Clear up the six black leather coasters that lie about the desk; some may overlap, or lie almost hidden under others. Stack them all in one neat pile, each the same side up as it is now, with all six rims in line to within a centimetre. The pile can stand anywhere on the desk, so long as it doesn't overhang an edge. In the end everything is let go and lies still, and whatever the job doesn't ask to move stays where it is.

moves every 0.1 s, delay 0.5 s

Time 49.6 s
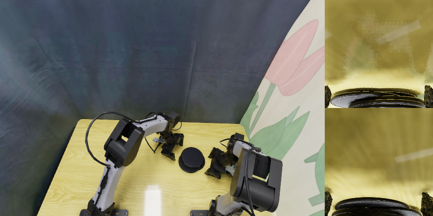C547 R561701336462591516463501407091 L522700353539590479548499588093

R502500499 L497499501
R502500499 L497499501
R502500499 L497499501
hold
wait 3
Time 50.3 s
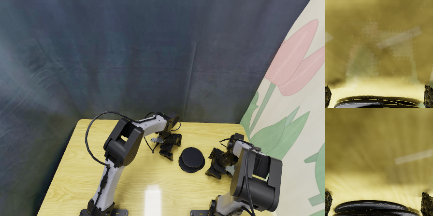C547 R561701336462591516462501407091 L520701353537591480547501588093

hold
R498500501 L504500498
R494500502 L508500496
R491500503 L513500494
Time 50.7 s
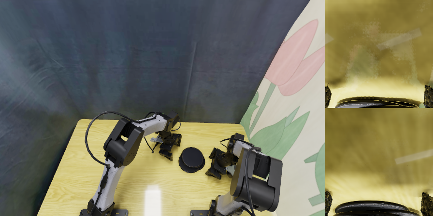C547 R561701336462591516462500408091 L520701353536591480547501588093

R488500505 L517500492
R485500506 L519500491
R482500507 L522500489
R481500508 L525500488500501497500
R481500507502500503500 L527500487499501496500
R482499506502500504500 L527501488499501496500
R500500500500500500500 L500500500500500500500
R500500500 L500500500
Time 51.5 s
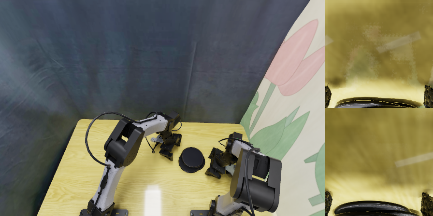C547 R560701336465593515462500407091 L520701353533593481546502589093

hold
L503500498
L503500498
L503500498
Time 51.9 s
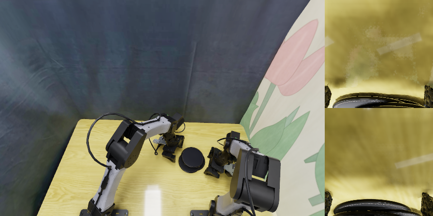C547 R559701337466593514462500408091 L523701350531593481546502589093

R499499500500499499500 L503500498
R499498500499499498500 L503500498
R499498500 L502500498
R499498500 L502500498
L502500498
L502500498
L502500498
L502500498
L502500499
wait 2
R499498501
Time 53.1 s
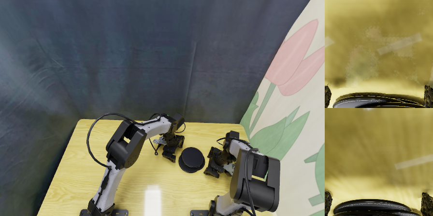C547 R560701337467593514463500407091 L523701350531593481546502589093

R499498501
R498498501
R498498501
R498498501
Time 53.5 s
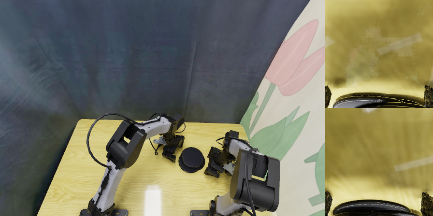C547 R560701336468594513463500407091 L523701350531593481546502589093

R498498501 L501500501
R498498501 L502501504501501499500
R498498501 L502501505
R498499501 L502501505
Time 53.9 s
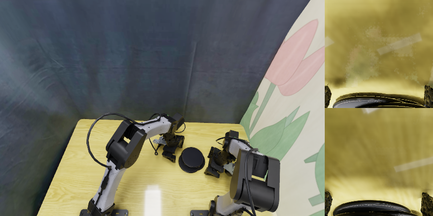C547 R560701336469594513463500407091 L523701350531593481546502589093

R498499502 L503501504
R499499502 L503501504
R499499502 L503501504
R499499502 L503501504
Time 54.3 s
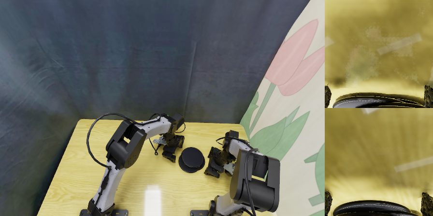C547 R560701336469594513462500407091 L523701350532593481546502589093

L503501504
L503501504
L503501504
L502500503
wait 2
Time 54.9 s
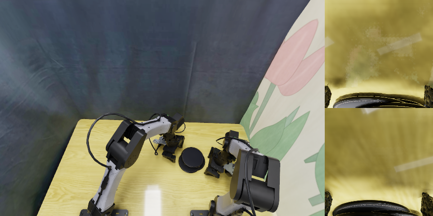C547 R560701336469594512462500407091 L523701351532593481547502588093

hold
hold
hold
R497499502 L503500499
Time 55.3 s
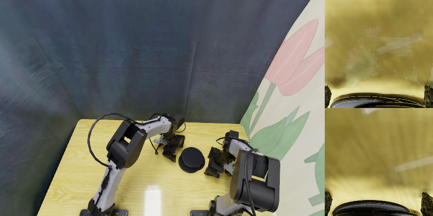C547 R560701336469594512462500407091 L524701351532593481547501588093

R494499503 L506501498
R492499504 L509501497
R491499505 L511501496
R492500505 L511501495
R493500506 L512501493
R495500506 L513501491
R497500507502502500500 L514501491
R498500507503502499500 L513501491
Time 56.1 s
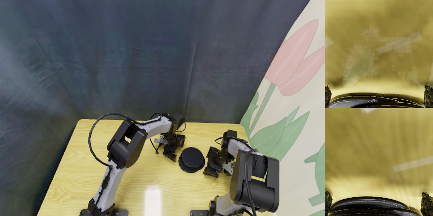C547 R557701336468594512464499407091 L525701352533593482547501588093

R498500508503502499500 L512501491
R499501508503501499500 L511501491
R500502507 L511501491
R501502507502501499493 L511501491500499501491
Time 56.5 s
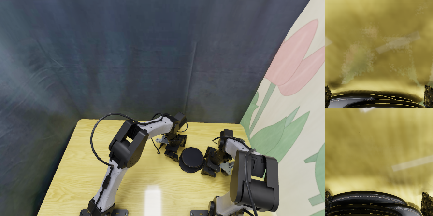C547 R555701336468594511464498407091 L527701352533593482547500588093

R501502507502501500493 L511501491500499501491
R501502506502501500486 L512501492499499501485
R501502506501500500489 L511501493499499501490
R501502505501500500485 L511501493499500500485
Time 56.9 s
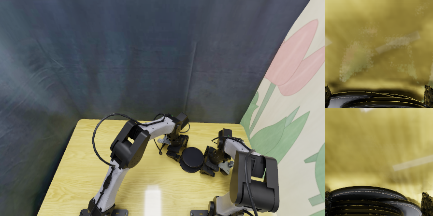C547 R554700337468594512463499407091 L529701352533593483547500588093

R501503505501500500491 L509501491498500501490
R502503504501500500487 L509501491498500500486
R501504504501500501491 L510501491498500500491
R500504504501499501490 L510501491498500499490
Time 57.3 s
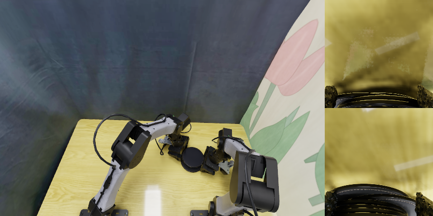C547 R554700338468594513462500407075 L531701352532593484547499589075

R498504504501499502494 L511501491498500499494
R497504503 L511501490
R496504503501499503500 L511501490
R496504503501499503500 L511501490
